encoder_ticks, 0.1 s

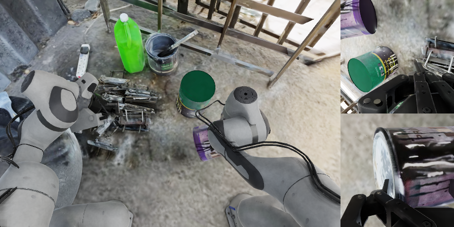R joints 2 -31 17 -161 9 127 4, 315 -203 190, -5 -3 -100, -10 99 -2, 88. L joints 2 -31 5 -148 -35 111 20, 378 224 314, 5 -55 -83, 3 84 -55, 0. Camera 37 50 1124, 38 -3 -93, -5 -100 1
2075,1690,2237,220,2148,3495,2089,88,2070,1690,2105,367,1655,3316,2278,0

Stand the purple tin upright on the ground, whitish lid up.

2073,1758,2338,276,2099,3445,2226,88,2070,1690,2105,367,1655,3316,2278,0
